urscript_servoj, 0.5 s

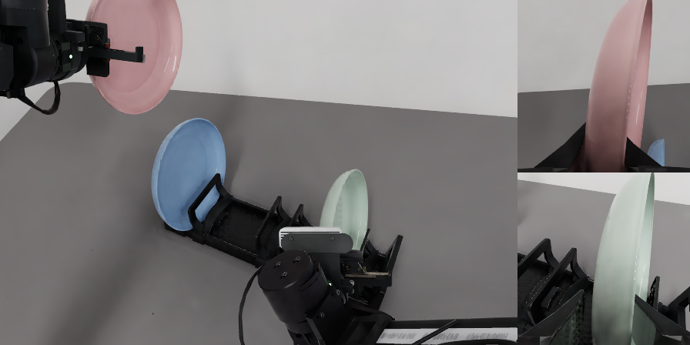R joints 56 91 38 19 51 21, 317 -77 122, 92 -2 -38, 3 -99 13, 32. L joints -14 76 80 -26 -12 -2, 427 248 356, 92 2 -40, 0 -100 -5, 10. Camera -45 -35 632, 69 10 -71, 15 -99 0
servoj([0.9781, 1.5900, 0.6652, 0.3274, 0.8844, 0.3595]) # right
rq_move(160) # right
servoj([-0.2383, 1.3298, 1.3991, -0.4489, -0.2079, -0.0419]) # left
rq_move(224) # left

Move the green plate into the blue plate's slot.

servoj([1.0837, 1.5013, 0.6605, 0.1567, 0.9713, 0.4653]) # right
rq_move(103) # right
servoj([-0.4848, 1.3052, 1.2599, -0.3575, -0.4268, -0.1722]) # left
rq_move(255) # left
